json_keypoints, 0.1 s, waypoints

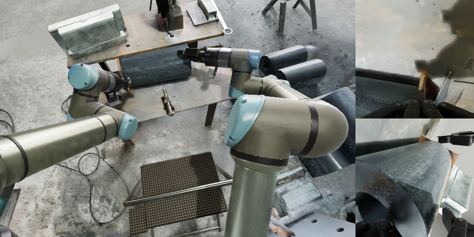R 820 16 134, 24 96 -17, -50 27 82, 70. L 681 265 75, 53 -2 -85, -28 94 -19, 0. Camera 206 -56 730, 44 9 -89, 9 -99 -5
{"right": {"points": [791.6, -98.5, 154.4, 842.3, 4.1, 96.9, 797.4, 28.4, 170.7]}, "left": {"points": [617.0, 267.0, 176.6, 678.2, 274.6, 73.2, 683.7, 255.7, 77.0]}}

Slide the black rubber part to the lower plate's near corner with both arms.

{"right": {"points": [792.7, -100.5, 156.8, 843.6, 2.3, 99.8, 798.1, 26.4, 173.7]}, "left": {"points": [617.1, 267.0, 176.6, 678.4, 274.3, 73.2, 683.8, 255.4, 77.0]}}
